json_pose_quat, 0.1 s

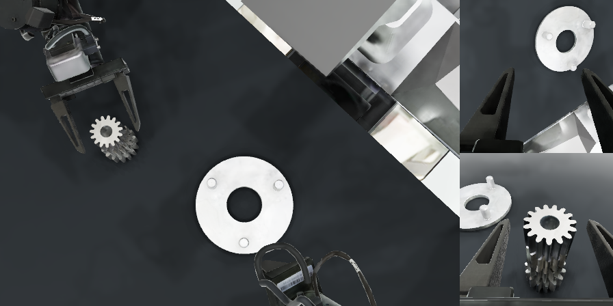R 342 -129 98, 41 90 -17, 91 -42 -1, 67. L 342 152 182, 8 -38 -92, -47 -83 31, 57. Camera 336 82 855, -11 -11 -99, -69 72 0
{"right": {"position": [0.342, -0.129, 0.098], "rotation": [0.350, -0.645, -0.411, -0.541], "gripper": 0.067}, "left": {"position": [0.342, 0.152, 0.182], "rotation": [0.181, 0.952, -0.231, 0.085], "gripper": 0.057}}

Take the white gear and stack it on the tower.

{"right": {"position": [0.337, -0.138, 0.106], "rotation": [0.352, -0.647, -0.411, -0.538], "gripper": 0.068}, "left": {"rotation": [0.181, 0.952, -0.231, 0.084]}}
